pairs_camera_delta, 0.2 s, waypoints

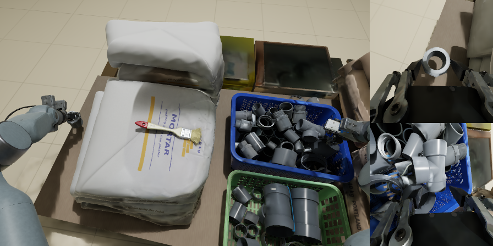R 620 41 991, -5 5 100, 36 -93 6, 69. L -563 -27 1116, -11 -2 99, 98 -16 11, 69. Camera 1036, 0 -54 -84

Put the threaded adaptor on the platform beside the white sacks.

R: position x=+0 y=+0 z=+6 rotation rx=+0.0 ry=+0.1 rz=+0.1 grip=-1 | L: position x=-1 y=+14 z=+20 rotation rx=-0.1 ry=-0.2 rz=+0.2 grip=-41
